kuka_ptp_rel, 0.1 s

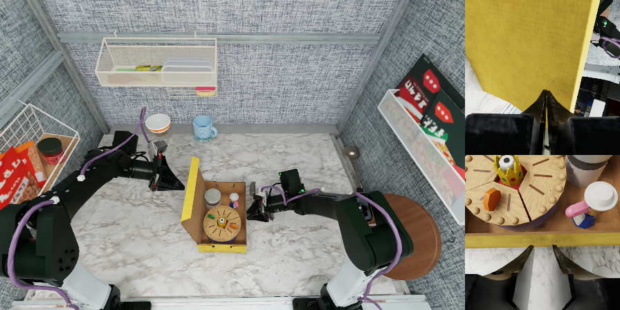R joints 15 100 45 -3 -60 -53, 292 -93 50, 4 90 -43, 100 -5 -2, 21. L joints -4 96 73 -44 63 -22, 314 130 209, 13 -90 -42, -1 -43 90, 0. Camera -76 -17 806, 65 -2 -76, -2 -100 1

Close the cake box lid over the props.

R: PTP_REL {A1 0.00, A2 0.03, A3 0.08, A4 -0.05, A5 0.00, A6 0.00}
R: GRIP(19.8)
L: PTP_REL {A1 -0.56, A2 -0.40, A3 -0.44, A4 0.94, A5 -0.35, A6 -1.01}
